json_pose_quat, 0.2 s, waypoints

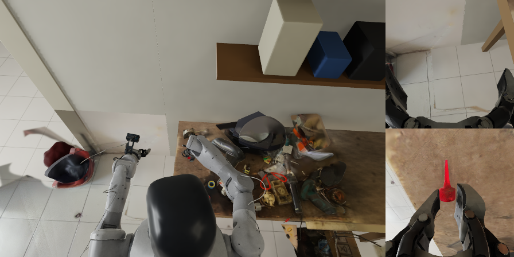R 555 -50 29, 20 15 -97, -30 -93 -20, 19. L 558 245 148, 81 -11 -57, -16 -99 -4, 126. Camera -89 -23 1294, 56 -3 -83, -2 -100 3
{"right": {"position": [0.555, -0.050, 0.029], "rotation": [0.090, -0.979, 0.160, -0.086], "gripper": 0.019}, "left": {"position": [0.558, 0.245, 0.148], "rotation": [0.022, 0.883, -0.079, 0.463], "gripper": 0.126}}

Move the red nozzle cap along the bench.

{"right": {"position": [0.555, -0.050, 0.021], "rotation": [0.091, -0.978, 0.164, -0.086], "gripper": 0.000}}
